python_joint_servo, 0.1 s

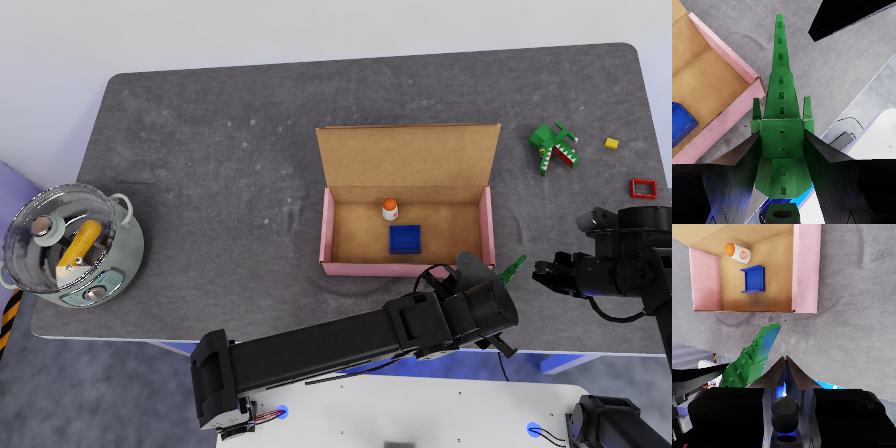R joints -2 66 56 -65 -34 8, 224 -216 178, 25 55 -80, -1 -82 -57, 0. L joints -72 105 91 -44 -14 -22, 182 -121 163, 39 -40 -83, -72 -70 0, 36. Camera -13 2 944, 40 14 -91, 4 -99 -13
right.servo_j([-0.033, 1.151, 0.986, -1.127, -0.600, 0.139])
right.gripper.move(0.000)
left.servo_j([-1.264, 1.830, 1.583, -0.772, -0.249, -0.390])
left.gripper.move(0.036)

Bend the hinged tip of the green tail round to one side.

right.servo_j([0.070, 1.277, 1.072, -1.081, -0.573, 0.180])
left.servo_j([-1.264, 1.830, 1.583, -0.772, -0.251, -0.390])
left.gripper.move(0.000)
